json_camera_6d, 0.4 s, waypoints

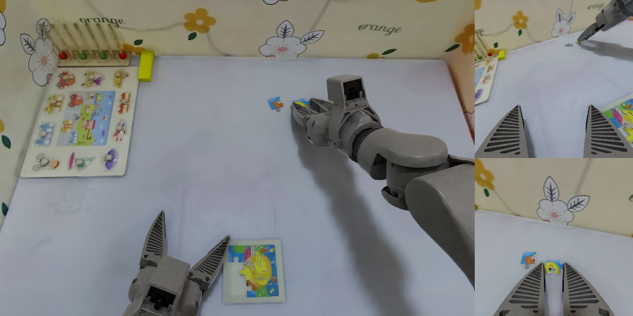R 154 -119 684, -21 -40 89, 96 -25 12, 35. L -81 134 559, 17 -47 87, 93 36 1, 119. Base. Camera 591, 0 -42 -91
{"right": {"position": [0.154, -0.119, 0.684], "rotation": [-0.177, -0.883, -0.436, 0.961, -0.250, 0.116], "gripper": 0.035}, "left": {"position": [-0.081, 0.134, 0.559], "rotation": [0.315, -0.808, -0.498, 0.935, 0.356, 0.014], "gripper": 0.119}, "base": [0.000, 0.000, 0.000]}

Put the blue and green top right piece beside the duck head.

{"right": {"position": [0.155, -0.126, 0.667], "rotation": [-0.182, -0.881, -0.437, 0.961, -0.254, 0.113], "gripper": 0.036}, "left": {"position": [-0.083, 0.138, 0.563], "rotation": [0.323, -0.814, -0.483, 0.933, 0.360, 0.016], "gripper": 0.119}, "base": [0.000, 0.000, 0.001]}
